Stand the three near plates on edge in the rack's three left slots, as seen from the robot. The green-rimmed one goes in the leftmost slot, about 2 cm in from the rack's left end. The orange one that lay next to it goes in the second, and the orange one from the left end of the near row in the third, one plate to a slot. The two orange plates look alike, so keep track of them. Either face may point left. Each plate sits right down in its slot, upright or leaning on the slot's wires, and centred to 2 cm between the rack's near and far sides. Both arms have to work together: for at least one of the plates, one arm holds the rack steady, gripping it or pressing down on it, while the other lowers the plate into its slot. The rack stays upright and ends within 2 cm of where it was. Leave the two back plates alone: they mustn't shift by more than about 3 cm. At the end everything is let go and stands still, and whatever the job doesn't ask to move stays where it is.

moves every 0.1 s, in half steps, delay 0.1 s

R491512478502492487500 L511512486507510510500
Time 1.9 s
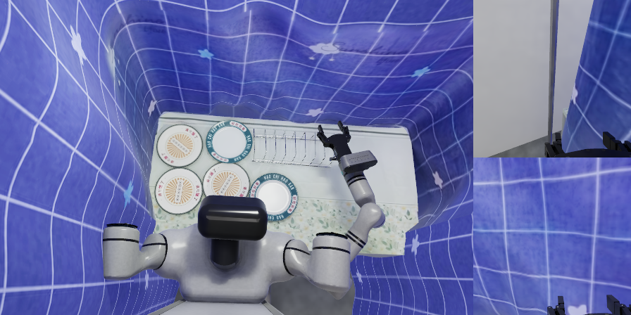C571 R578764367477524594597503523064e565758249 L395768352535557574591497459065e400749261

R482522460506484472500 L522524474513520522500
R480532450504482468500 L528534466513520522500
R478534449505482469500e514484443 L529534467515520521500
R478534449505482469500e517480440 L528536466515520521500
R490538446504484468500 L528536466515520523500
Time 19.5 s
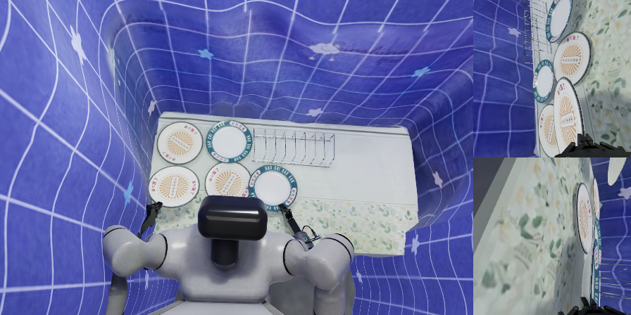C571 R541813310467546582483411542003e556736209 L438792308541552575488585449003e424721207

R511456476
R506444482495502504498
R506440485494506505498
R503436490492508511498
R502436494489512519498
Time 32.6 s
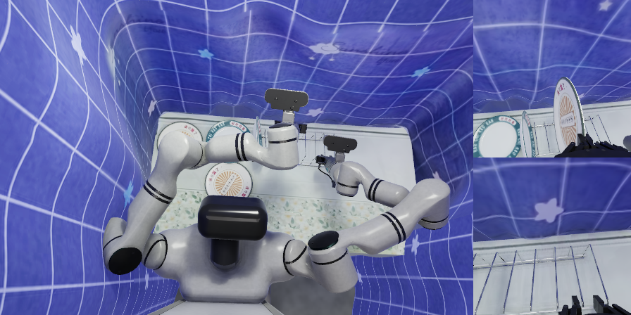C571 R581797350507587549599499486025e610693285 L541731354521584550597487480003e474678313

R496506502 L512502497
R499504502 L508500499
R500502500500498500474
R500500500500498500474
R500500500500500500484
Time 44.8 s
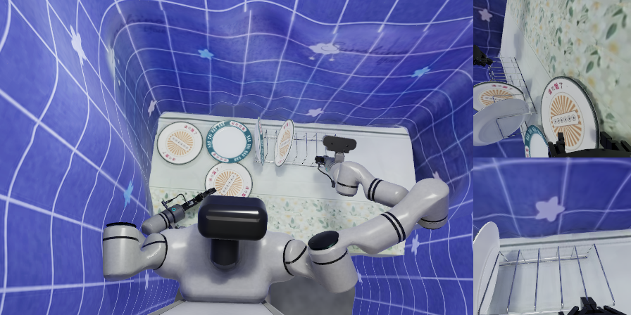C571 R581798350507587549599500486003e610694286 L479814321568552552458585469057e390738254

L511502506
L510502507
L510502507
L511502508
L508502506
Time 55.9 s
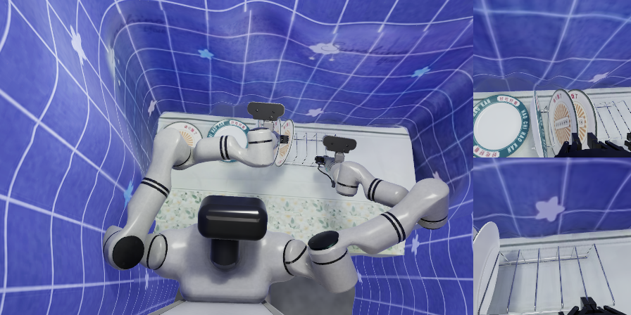C571 R581798350507587549599500486003e610694286 L533763356522589541597483483018e464703322

hold
hold
R500500500500500500526
R500500500500500500526
R500500500500500500521
R501502498500500500505
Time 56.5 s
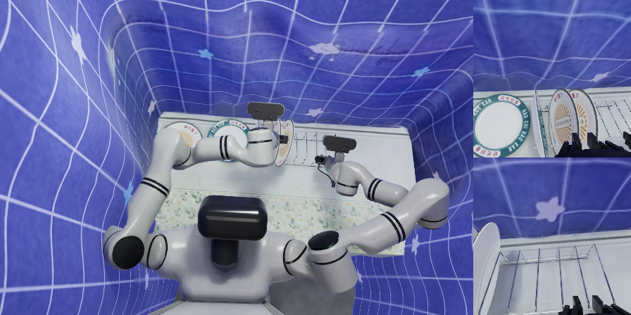C571 R581797350507587549599500487024e610694286 L533762356522589541597483483018e464703322

R501502498
hold
hold
R498482489
R498464479
R501434466
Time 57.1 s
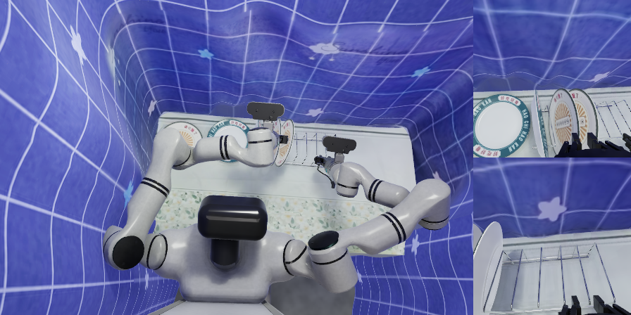C571 R580794348506587549599501487026e610691284 L533762356522588541597483483018e464703322

R502412454
R505440474
R512478494
R504498501
hold
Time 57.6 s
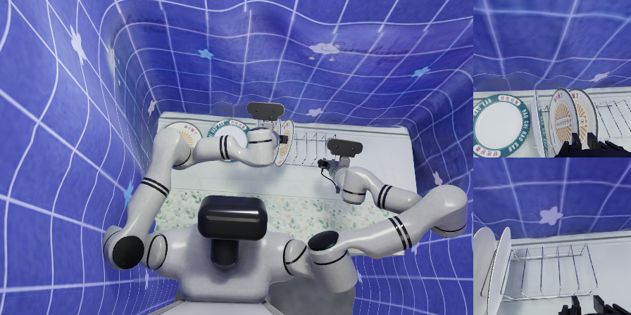C571 R580784343507587549599500487026e610681279 L533762356522588541597483483018e464703322

hold
hold
hold
hold
hold
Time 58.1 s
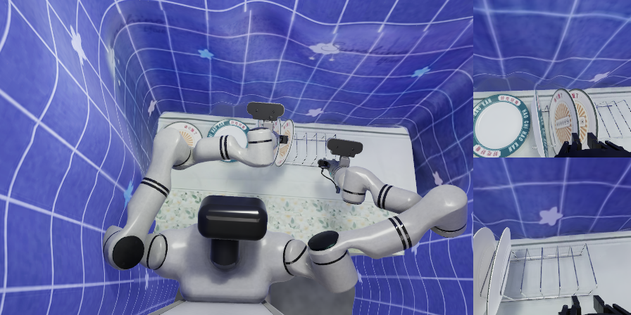C571 R580783343507587549599500487026e610681279 L533762356522588541597483483018e464703322

hold
hold
hold
hold
hold
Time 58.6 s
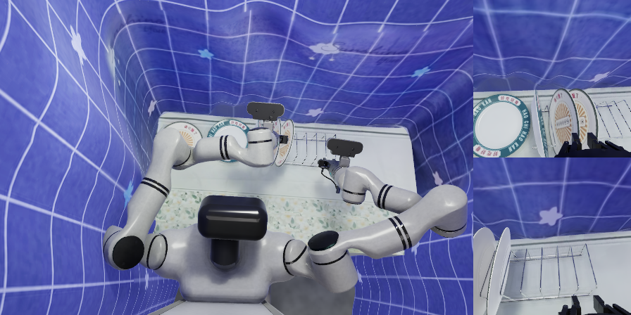C571 R580783343507587549599500487026e610681279 L533762356522588541597483483018e464703322

hold
hold
hold
hold
hold
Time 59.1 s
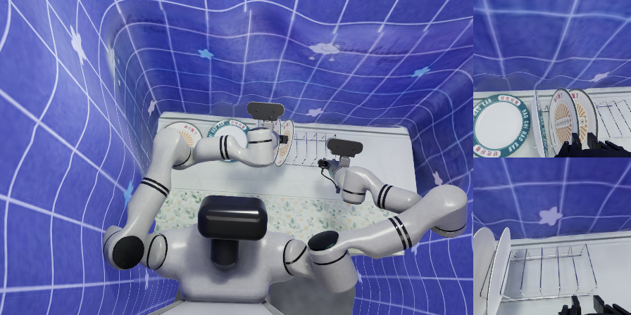C571 R580783343507587549599500487026e610681279 L533762356522588541597483483018e464703322

done
